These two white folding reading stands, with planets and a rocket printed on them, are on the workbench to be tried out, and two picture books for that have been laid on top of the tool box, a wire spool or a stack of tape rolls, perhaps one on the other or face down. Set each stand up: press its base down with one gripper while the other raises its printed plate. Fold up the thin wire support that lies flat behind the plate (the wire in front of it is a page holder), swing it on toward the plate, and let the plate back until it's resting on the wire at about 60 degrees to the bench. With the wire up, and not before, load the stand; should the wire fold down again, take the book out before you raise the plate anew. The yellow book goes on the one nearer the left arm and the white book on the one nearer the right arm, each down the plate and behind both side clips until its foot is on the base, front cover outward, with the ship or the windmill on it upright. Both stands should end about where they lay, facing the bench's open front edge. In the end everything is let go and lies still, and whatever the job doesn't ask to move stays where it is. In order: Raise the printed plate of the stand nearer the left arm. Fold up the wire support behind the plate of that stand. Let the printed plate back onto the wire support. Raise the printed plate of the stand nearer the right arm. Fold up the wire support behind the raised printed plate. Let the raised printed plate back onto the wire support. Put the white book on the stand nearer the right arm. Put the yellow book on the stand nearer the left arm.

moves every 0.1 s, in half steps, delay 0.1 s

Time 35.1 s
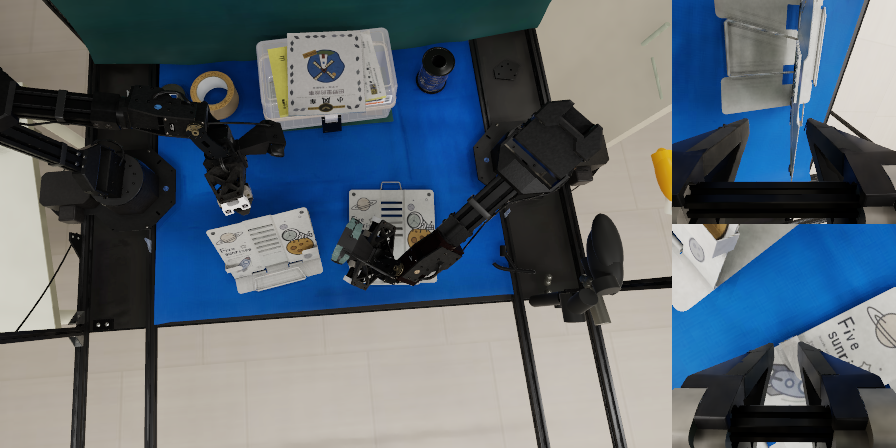C578 R509725288456581539544481588016 L457689300516592464527461412041

R535474541497502486505 L561476487515492491489
R545476542496500482505 L572472484517490491489
R552476548494502477500 L584472481519488490494
R537478539495502486500 L564476481515494491500
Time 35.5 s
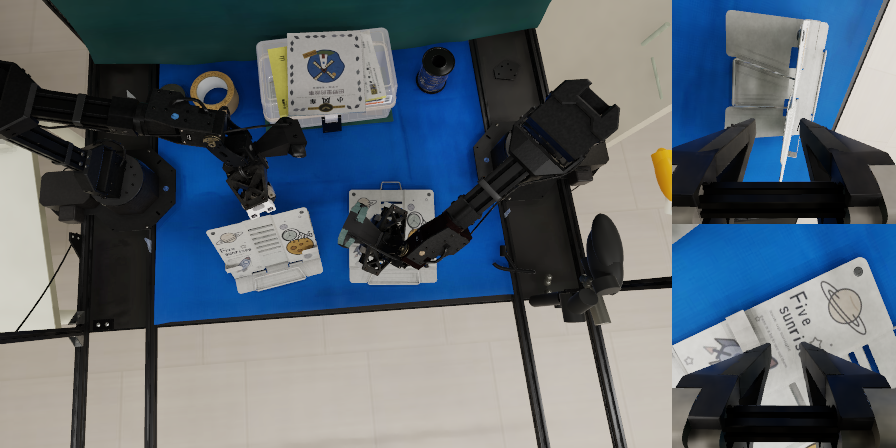C578 R518724295468586539541476588020 L468686300520595476534470411031

R539480537493502485500 L564478475515492489490
R545478538492498481500 L571480470515488487490
R553478540490498477500 L582478461517486485494
R537480533491500485500 L563478467513490487500
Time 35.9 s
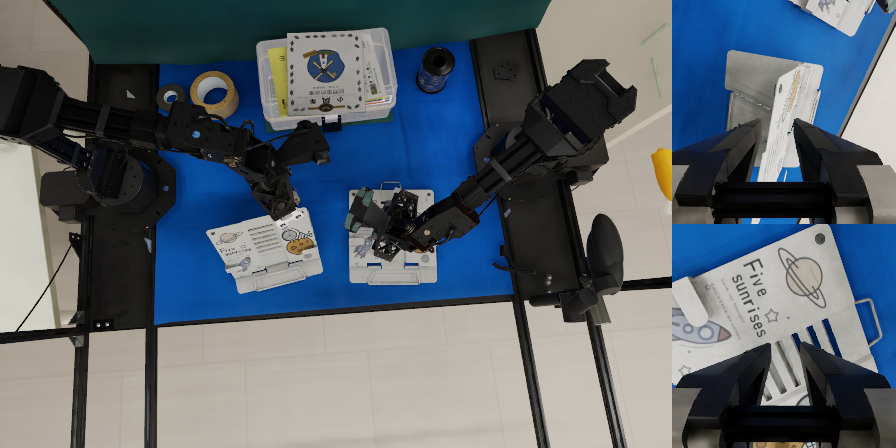C578 R528723302482592535536473589020 L481685298527596490542479412022

R538482529489500485500 L559484461513490487490
R544480530487496483500 L566486455513486485490
R549478534486496481500 L573492446515484485495
R536482527489498487500 L554488452511492487500
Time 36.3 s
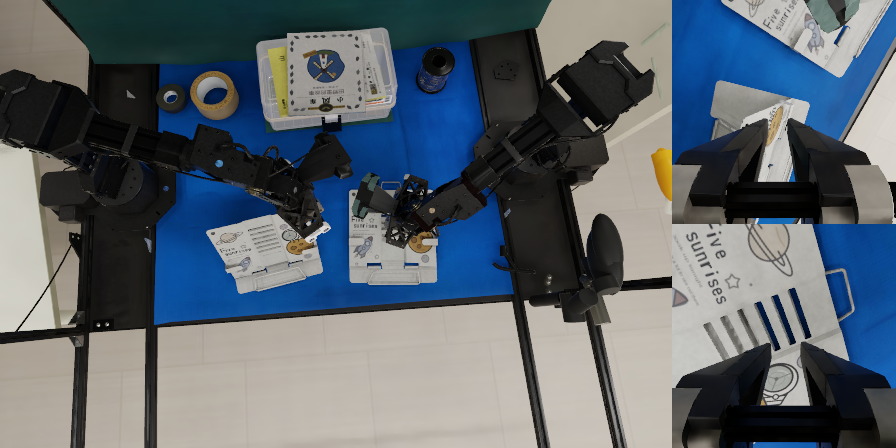C578 R537721307493596529531475592020 L493685293532595502550485415013

R532482523485498489500 L548498452513490487500
R540482521481494486500 L551504446515484487500
R544478526479494484500 L557512437515482485500
R529484518487496491500 L538500449511492487500
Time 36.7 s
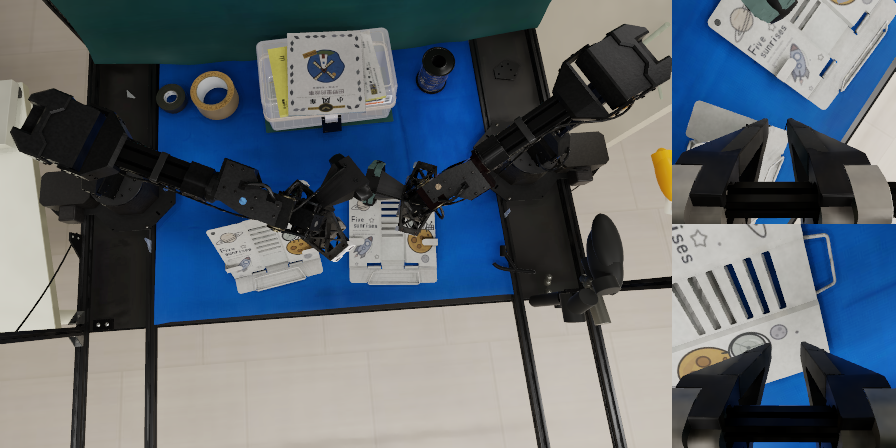C578 R544719311502598519525481595020 L502690287536592514559490420013

R527484514485496493500 L530508450511492487500
R531484515479492490500 L534516451515486485500
R535482519475490490500 L537526445517482485500
R533482519473492492500 L529536436519484486500
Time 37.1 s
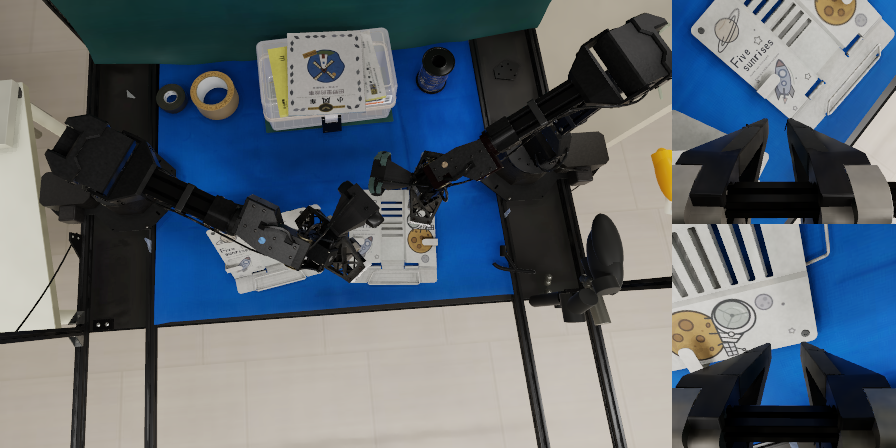C578 R550717314508599508519491598020 L508697281538589527567494426013

R533484513472490494500 L523540442521484484500
R529484510472490494500 L518538447519484484500
R525486510470490496500 L512542457521484484500
R523488508468492499500 L507544462522484482500
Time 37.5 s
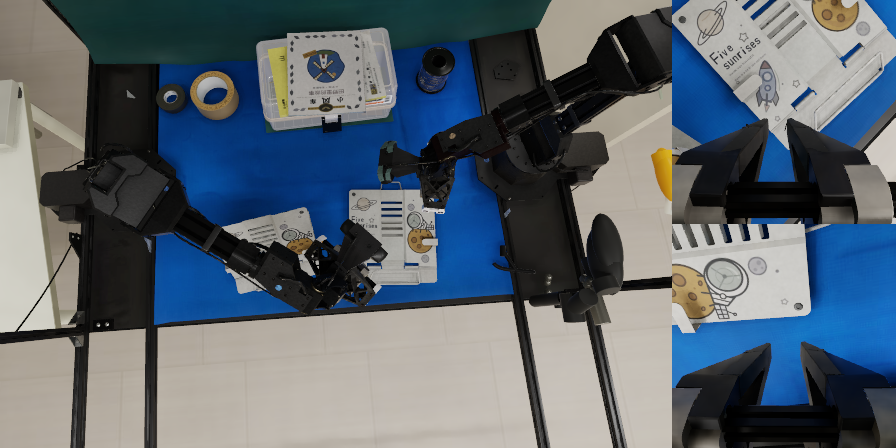C578 R555715315513599494512505599020 L511707275539583541574499433013

R518490505472492500500 L505538466521486484500
R516494503468492501500 L502528470519488486500
R514496503462490503500 L500520474515490485500
R500502504457494507500 L498502480509494489500
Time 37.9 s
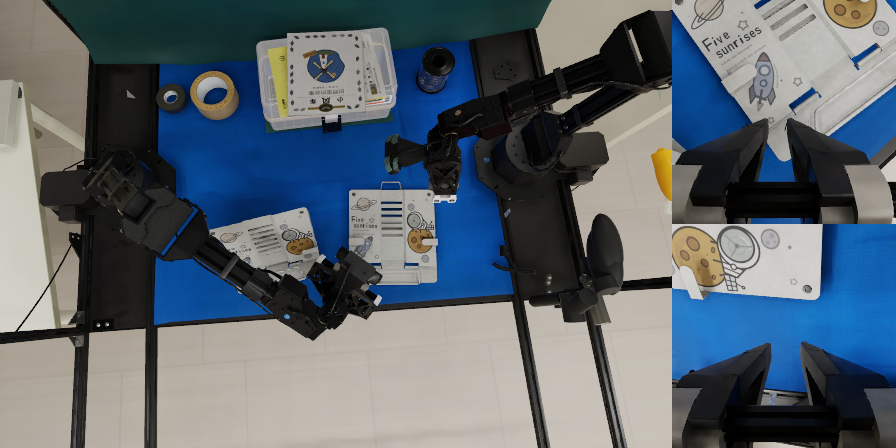C578 R559714316514595472503528596020 L512720272538573557581503441013

R492506505455496508500 L500484480503500490500
R477514508453500510500 L501472482501502492500
R469524511453504510500 L501470482499502494500
R462528517463508509500 L501472482499502494500
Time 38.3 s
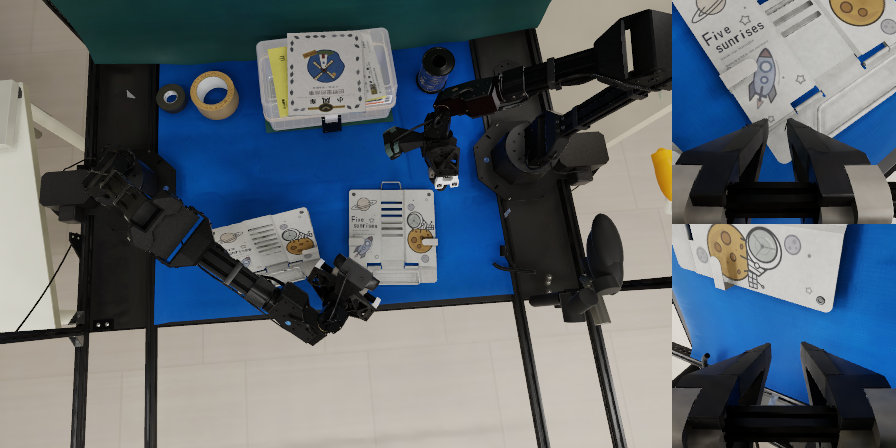C578 R556716318510584447497553585020 L512722272538571559582504442013

R464528519471510506500 L501470482499502494500
R471524516479508506500 L499474484499502494500
R471518514483506507500 L501478488
R473514514487506507500 L501480492
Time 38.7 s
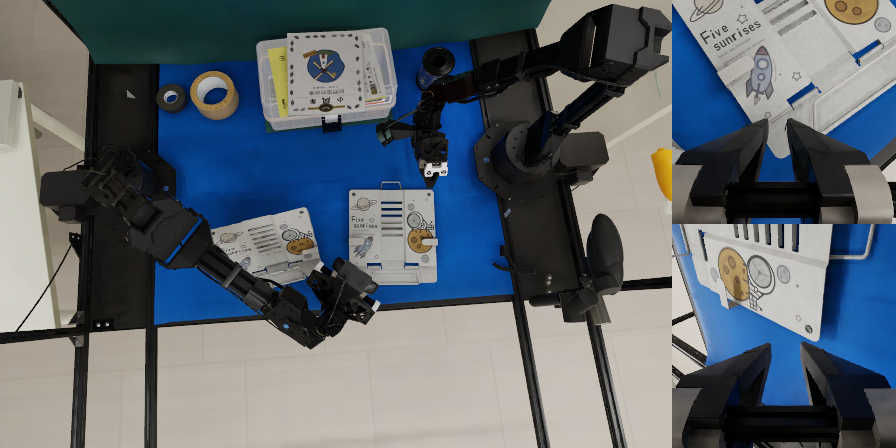C578 R552721320505576435499565576020 L512721270540570559581503441013

R479508510492504505500 L502482496
R481506508494504505500 L502484500
R481506508496504506500 L502492502
R481508510496504506500
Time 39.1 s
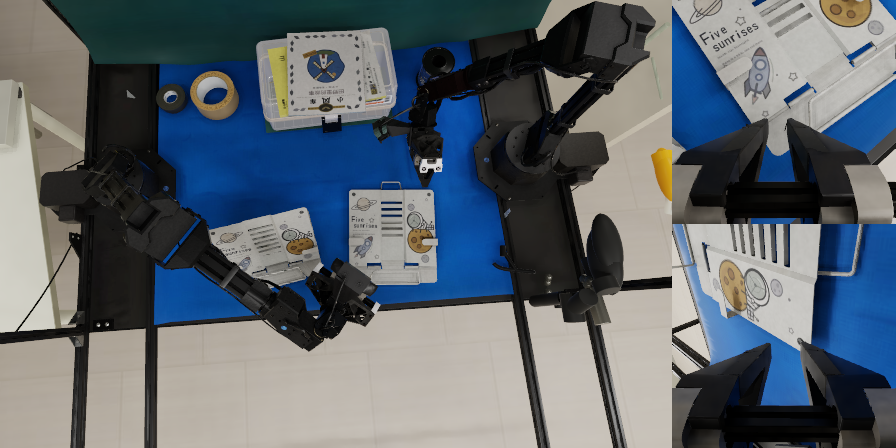C578 R550723321503574432500568574020 L512719269541570558581501441013

R483508511494504503500
R483508511494502503500
R485506511496502504500
R488500505
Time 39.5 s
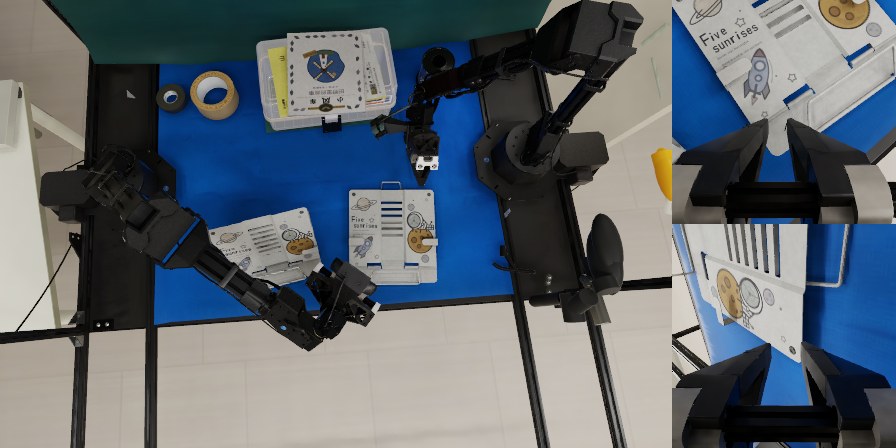C578 R549725322501572431500569572020 L512718269541570558581501442013

R492498503
R492498503
R492498503
R492498503
R496498504
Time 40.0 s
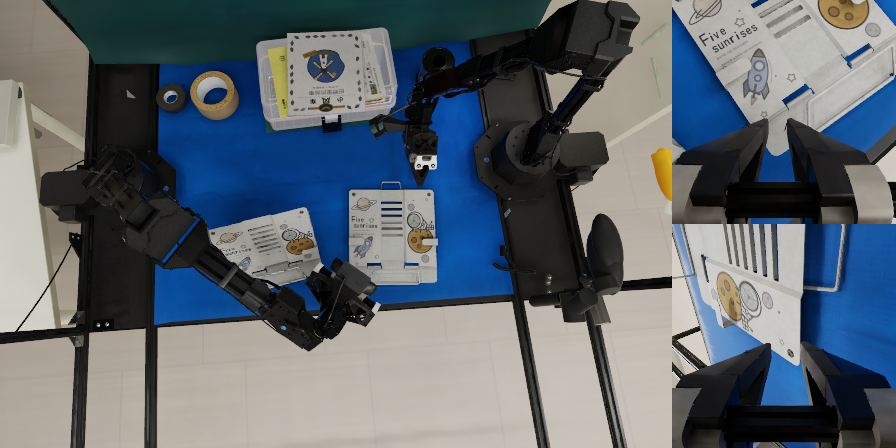C578 R548725323500572430500570572020 L512718269541570558581500442013

R496498502
hold
hold
hold
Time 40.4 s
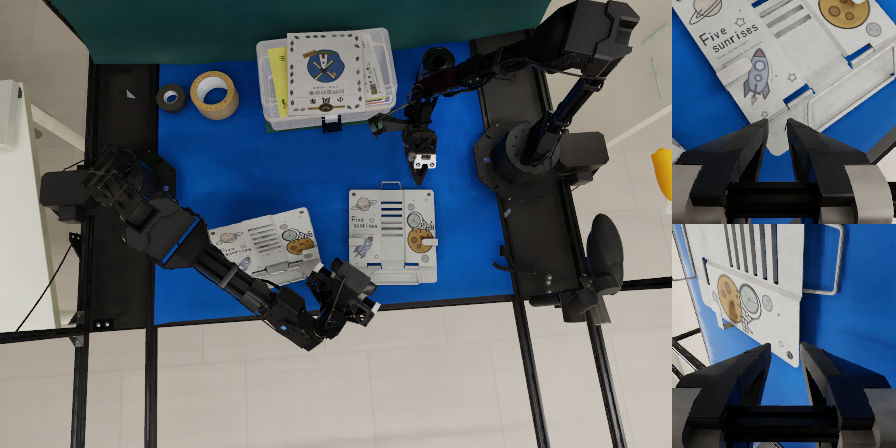C578 R547725323499571430499570571020 L512719269541570558581501442013

hold
R500508496 L500514500
R501516492 L500532500
R501530486 L500558502
R504540478 L498584504
R508532479 L496578506503500506500
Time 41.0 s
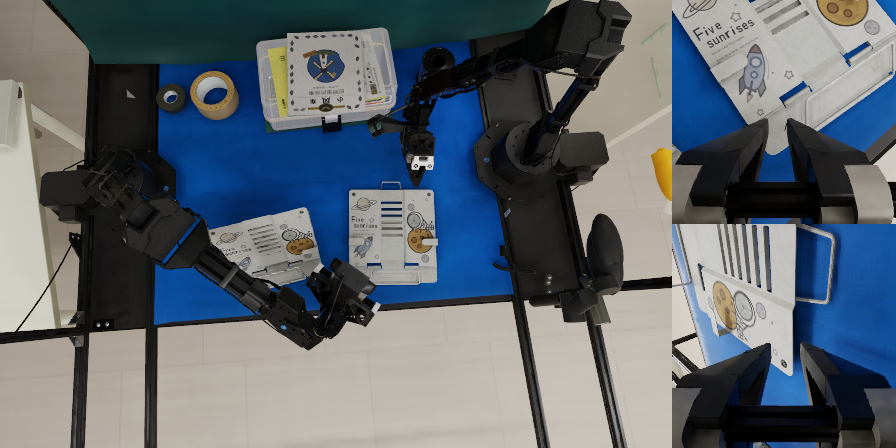C578 R546728323498571430499570571020 L512722269543570557581498442013

R510520481 L492570505505502506500
R510514481 L492562505504500504500
R508510479 L492560505504500504500
R510508475 L489558507503500506500
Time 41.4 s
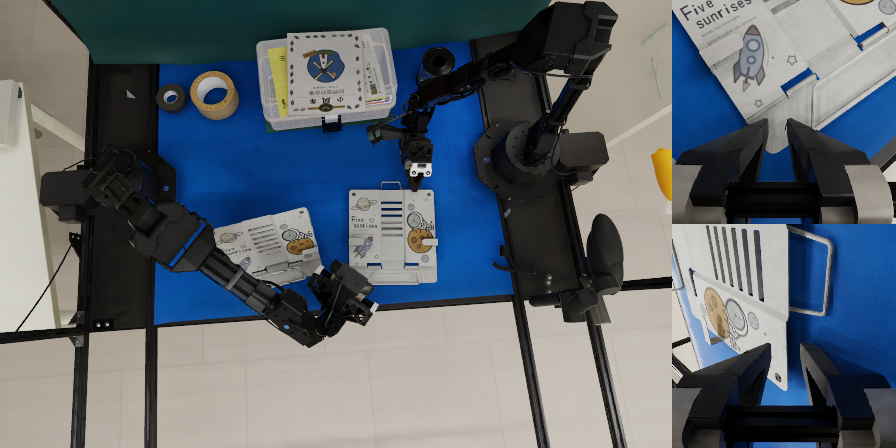C578 R546731320498571430500570571020 L512730269542571557581498442013

R510506479 L491544507503500506500
R512506481 L492538505506500504500
R511504489500498498496 L494532505504500504500
R511500493 L493532507504500504500
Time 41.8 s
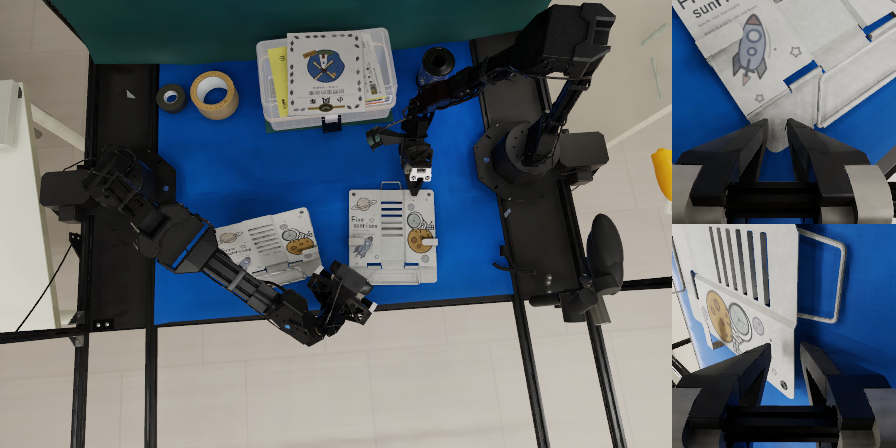C578 R546732318498571430500570571020 L512733269542571557581498442013

R512492497500498498487 L494528505504500504500
R512484501500498498489 L494526505504500504500
R508462501500500500488 L492528505503500506500
R506444495500500500492 L494526505504500504500
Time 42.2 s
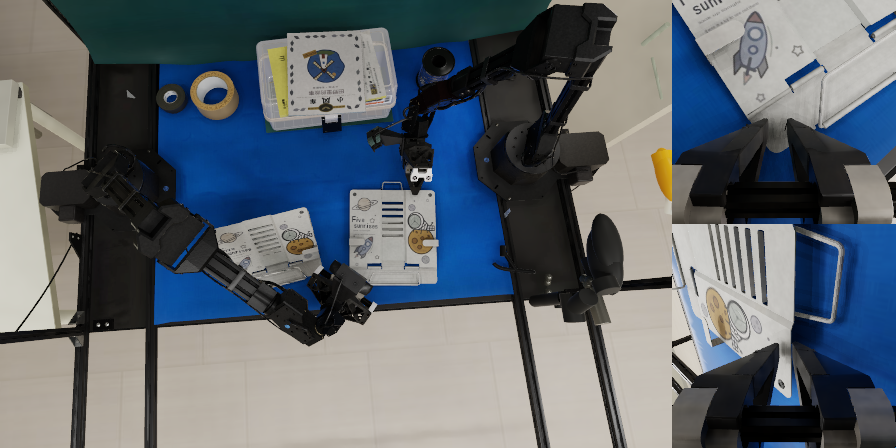C578 R547730318499571430500570571008 L512733269542571557581499442013

R505428488506500500493 L496520504
R503418484512500501494 L494520503
R501442486510498503494 L492522501
R500444480518498503495 L494518501
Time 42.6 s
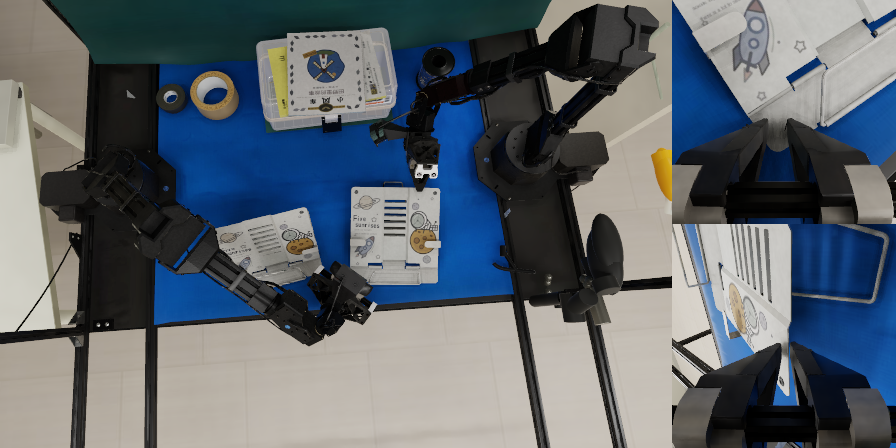C578 R547720316499574432501568574005 L512734270543570558581499441013

R500436474526498502496 L494516501
R498448478522498504496 L494516501
R496448472526498506496 L494516501
R497442464534500505496 L494516501
